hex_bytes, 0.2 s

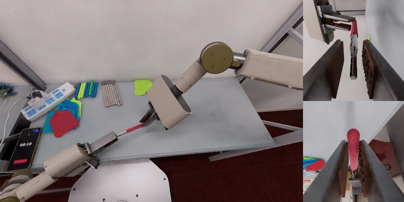R -2 427 169, -53 81 -26, 43 -1 -90, 11. L -114 439 114, 82 0 58, -1 100 0, 20. Camera 551, 4 85 52, 100 -5 0

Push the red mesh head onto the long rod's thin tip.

800800800800800800FFF7E97DE7428088027F68BA
